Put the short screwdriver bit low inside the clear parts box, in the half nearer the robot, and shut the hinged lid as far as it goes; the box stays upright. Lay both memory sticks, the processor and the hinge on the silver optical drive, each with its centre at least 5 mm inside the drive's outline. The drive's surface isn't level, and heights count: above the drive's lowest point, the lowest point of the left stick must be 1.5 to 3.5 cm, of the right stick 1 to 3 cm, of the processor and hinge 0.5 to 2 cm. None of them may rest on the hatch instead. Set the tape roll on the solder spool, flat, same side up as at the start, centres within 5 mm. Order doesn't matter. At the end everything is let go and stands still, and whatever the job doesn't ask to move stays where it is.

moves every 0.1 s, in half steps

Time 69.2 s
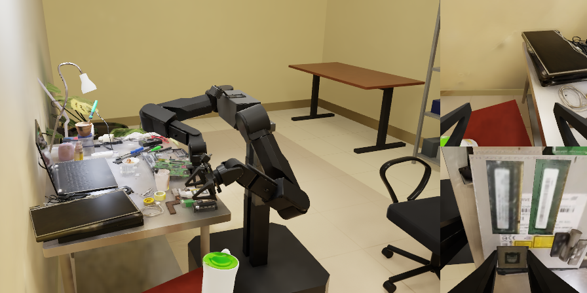C520 R480696655505598483402502479034e421624707 L474659571411537472469497595099e579685603

R495500490
R495500490
R493500489
R495500490
R498498493
R501498496
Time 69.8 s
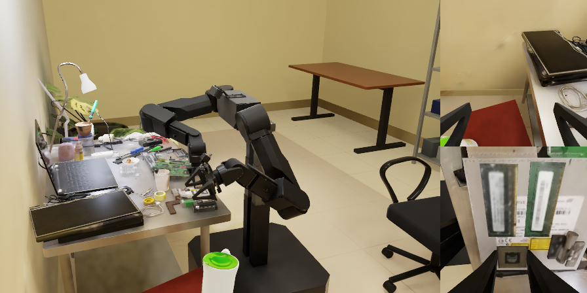C520 R479696654505598483402501479034e421624707 L474659571411537472469497595099e579685603

hold
hold
hold
hold
R500500500499500502514 L495502509499506497466
R500500500500500500511 L487506519497514495466
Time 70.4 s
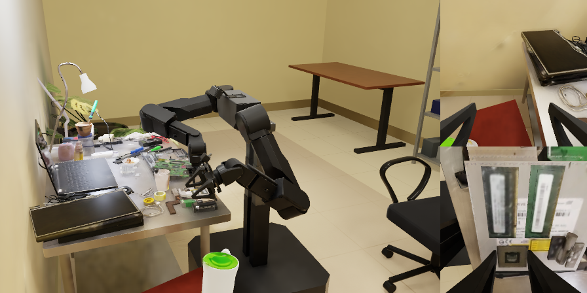C520 R479696654504598482402500479040e421623707 L474659572411537473471498596077e579685602

R501476504500500500508 L477508537492526491479
R496450511 L469516549490534486500
R486424531 L468522553490536484500
R475414551e473448575 L466522552492536485500
R454440577e467460613 L466520552492538485500
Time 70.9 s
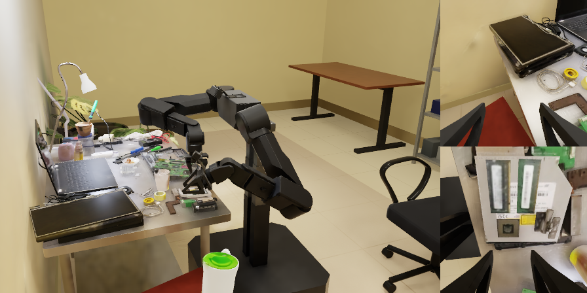C520 R475684659504598483402500479044e418616716 L467663585411545497500508600065e578678593

R446462588 L464516551490538486500
R441476596 L463514549490536486500
R438478598 L464516551492536487500
R441480596 L464516551490538486500
R441480596 L465518549490538484500
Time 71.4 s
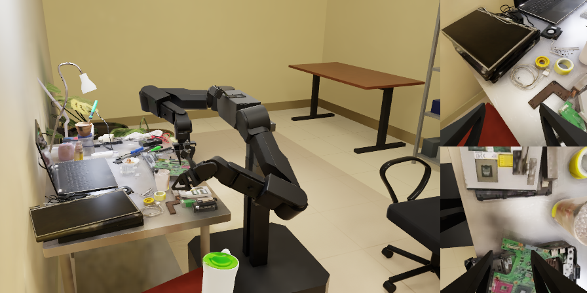C520 R462678678504598482402500478044e415609745 L460667598418555519531514594065e571671581

R445482589 L464516547490536486500
R450484581 L465516548490536486500
R474492548 L464518551490536484500
R489498520 L464518547490536486500
R504500501 L463516549492536487500
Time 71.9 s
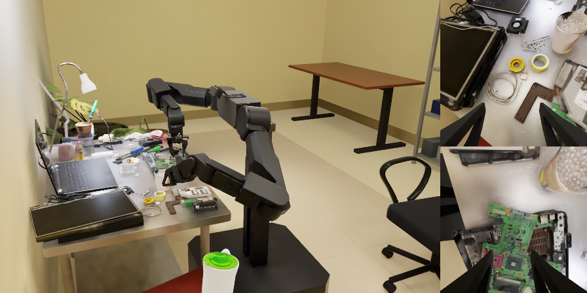C520 R453676693504598482402500480044e419604769 L452670612435566538562517577065e552665570

R504500501 L466518548492534485500
R504500501 L462516553492536487500
L461518557494536487500
L459518556494536487500e396476491
L459518556494536485500e396464491
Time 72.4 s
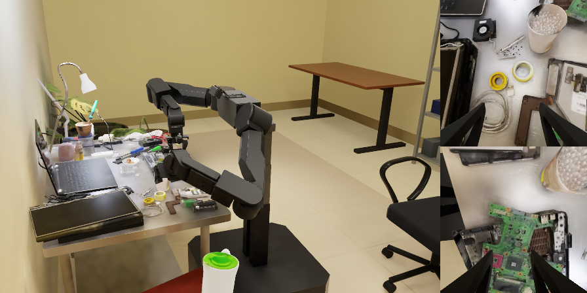C520 R453676693504598482402500480044e419604769 L444675626461578550587513548065e526662567

L462518551490536484500
L462520553490536486500
L470530553494536485500e403468515
L476538543492534485500e412456511
L486554523488530486500
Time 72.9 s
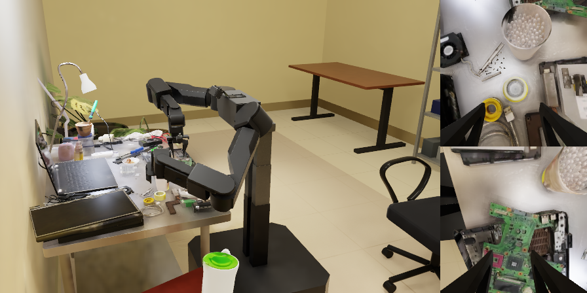C520 R453676693504598482402500480044e419604769 L438681637486585551598506517065e504654569

L488560523492528487500
L494560523497516491500e459494516
L493552515500502494500e479494508
L496524499
L497510497
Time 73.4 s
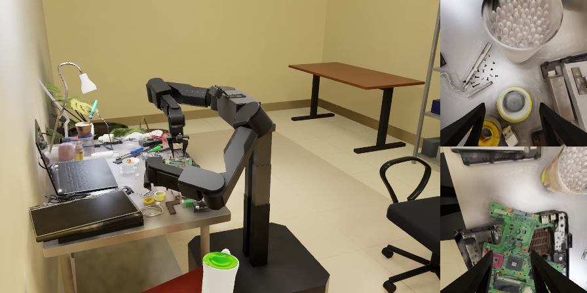C520 R453676693504598482402500479044e419604769 L437692641496586551600501507065e497653572

L499504497
L499504497
L499506497
L499504497
L499504497
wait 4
L502506501
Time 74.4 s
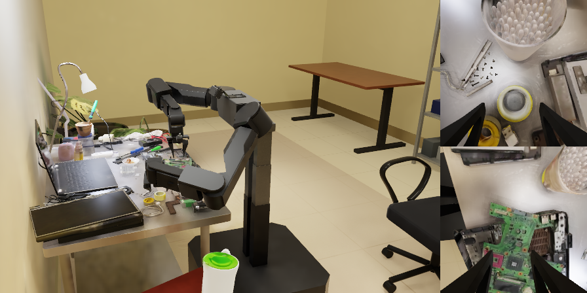C520 R453676693504598482402500479044e419604769 L437692641496586550600500507065e497653572

L503510503497502501500
L504518508
L505524512
L505526516e498512506
L501524515e498510506
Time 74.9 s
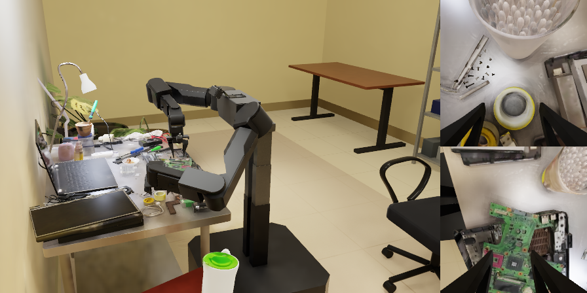C520 R453676693504598482402500479044e419604769 L437697641496587549600501507065e497655573

L501514509
L499504508
L501500511
L501500509
L501500509
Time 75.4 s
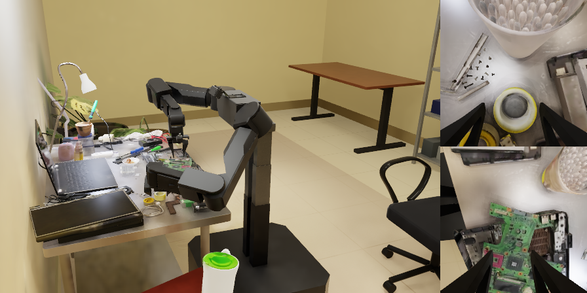C520 R453676693504598482402500479044e419604769 L437698642495587548600501507065e497655573

L502500507
L503500505
hold
hold
hold
L501500503502500501473
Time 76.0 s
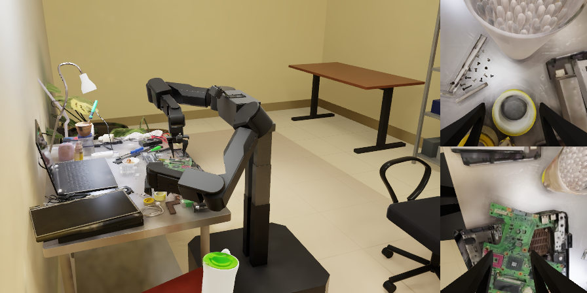C520 R453676693504598482402500479044e419604769 L437698642496587549600501506060e497656573

L499500502502500501473
L500502500500500500484
L500502500500500500491
L500500500500500500491
L500500500500500500491
L500488500
L500476500
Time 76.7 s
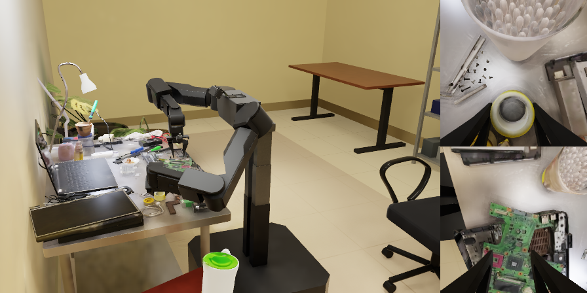C520 R453676693504598482402500479044e419604769 L437698643496587549600500507048e497656574

L499458497
L497442495
L480454470
L469474446
L455490426496494499490e489454488
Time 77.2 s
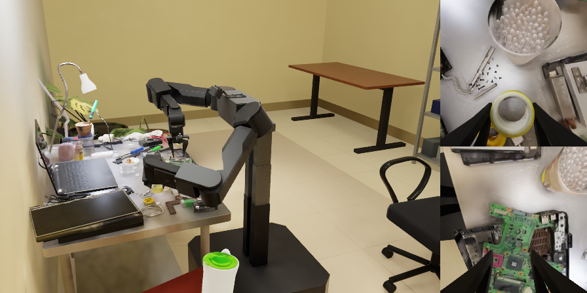C520 R453676693504598482402500479044e419604769 L434689641497586551600501503048e494650572

L449490418496492499490e485452489
L457500431494492500490
L471516453496492499490
L489516475
L495508488
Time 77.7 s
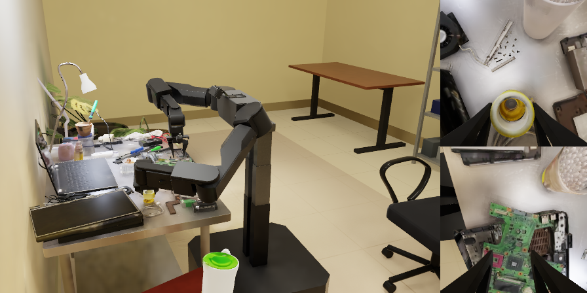C520 R453676693504598482402500479044e419604769 L428691630497587549600500506048e492645572

L497500495
L497498497
L497498497
L497498497
L497498497
L499498497
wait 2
L497506497
L495514496
L494518498
L501522504
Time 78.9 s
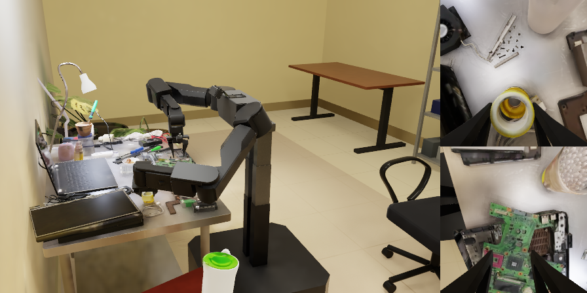C520 R453676693504598482402500479044e419604769 L427693629496588548600501506048e492646572

L503516505
L501506504
hold
hold
hold
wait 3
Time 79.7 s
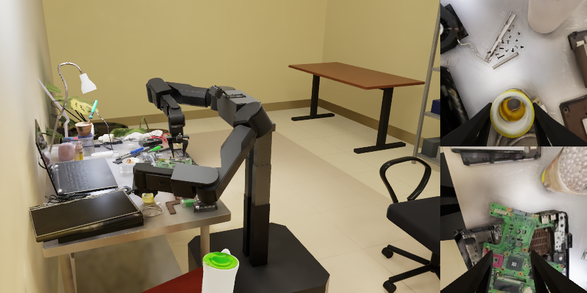C520 R453676693504598482402500479044e419604769 L427694630496587549600501506048e492648573

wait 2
L503500503
L503500503
L504500506
L504500506
L504500506
L505502504
L503502503
L503500503
L503500503
L503500503
L505500504
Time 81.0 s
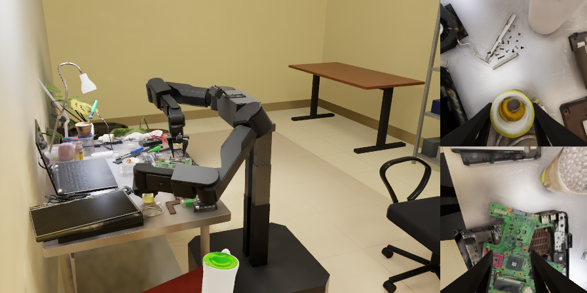C520 R453676693504598482402500479044e419604769 L427694630496587549600500507048e492648573

L503500503
hold
hold
hold
L500500500500500500515
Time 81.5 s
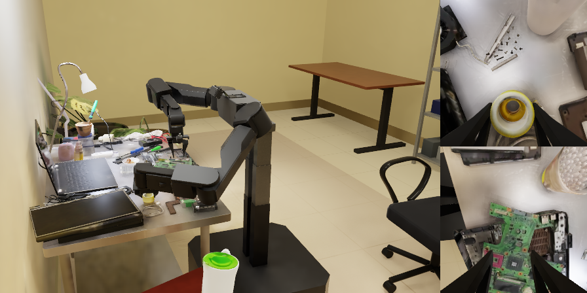C520 R453676693504598482402500479044e419604769 L427694630496587549600501507049e492648573

L500500500500500500515
L500500500500500500512
hold
hold
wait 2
L501476492
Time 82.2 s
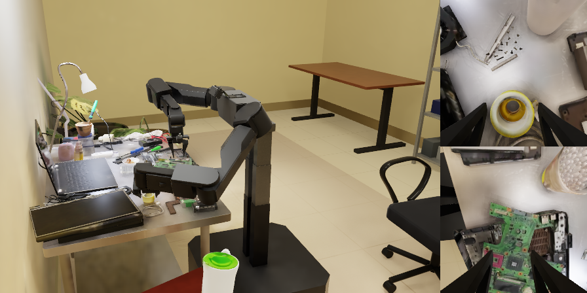C520 R453676693504598482402500479044e419604769 L428694631497587550600500507061e492647572

L501450485
L499430477
L499422464
L500454473
L501486484
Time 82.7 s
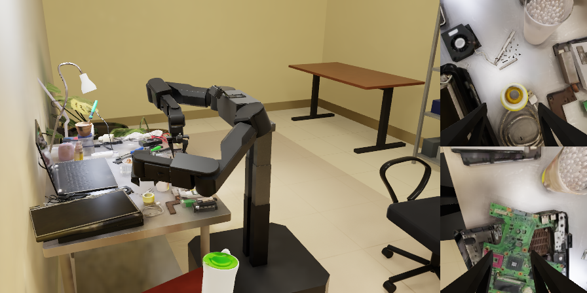C520 R453676693504598482402500479044e419604769 L427680628496586550600501506061e492637569

L502504492
L504506495
L504504493
L504504495
L502504492
L502502494
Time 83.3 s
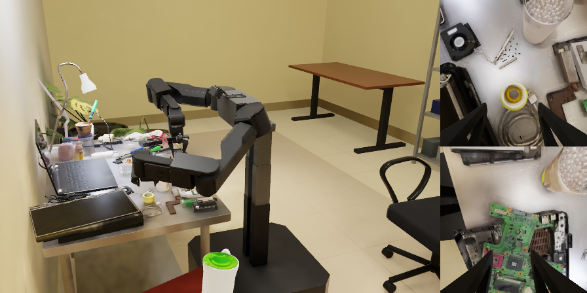C520 R453676693504598482402500479044e419604769 L427680628496587550600501506061e492637569

L501502496
hold
hold
hold
hold
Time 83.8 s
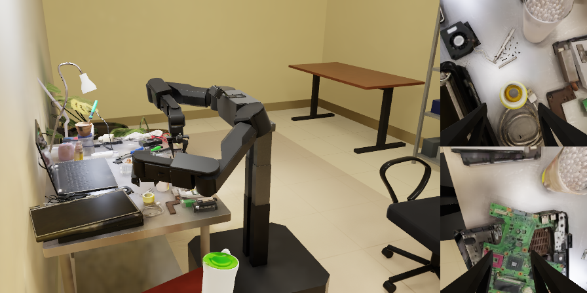C520 R453676693504598482402500479044e419604769 L427680627496587549600501506061e492637569

hold
hold
hold
hold
hold
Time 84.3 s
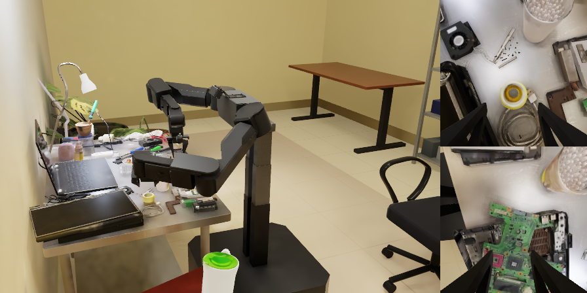C520 R453676693504598482402500479044e419604769 L427680627496587549600501506061e492637569

hold
hold
hold
hold
hold
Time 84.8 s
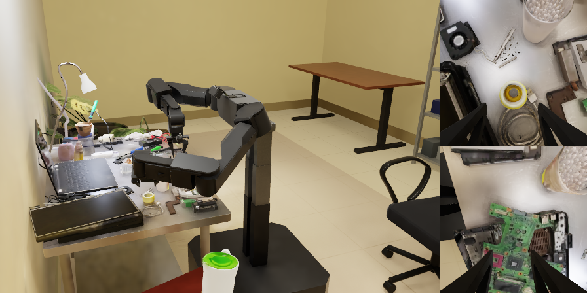C520 R453676693504598482402500479044e419604769 L427680627496587549600501506061e492637569

done
